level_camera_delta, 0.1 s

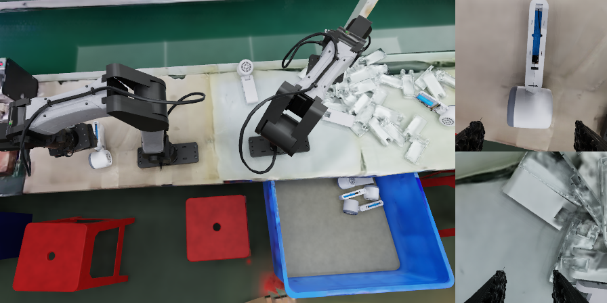R 284 732 456, 6 95 31, 98 0 -19, 35. L -419 729 235, -8 98 21, 96 2 28, 65. Camera 859, 0 96 28, 100 0 0

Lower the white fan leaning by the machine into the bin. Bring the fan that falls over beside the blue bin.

R465504516498494501501 L502500506505505499501
